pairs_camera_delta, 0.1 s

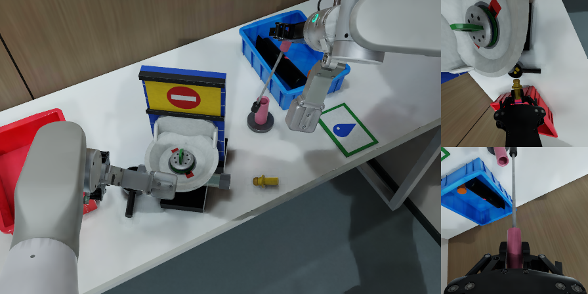R 119 -188 767, -19 -18 97, -97 -10 -21, 17. L -221 57 860, -4 11 99, -12 99 -12, 16. Camera 830, 0 -56 -83

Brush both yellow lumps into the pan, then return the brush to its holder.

R: position x=-29 y=-51 z=+10 rotation rx=-3.6 ry=+9.6 rz=-7.8 grip=-17 | L: position x=+0 y=+0 z=+0 grip=-16
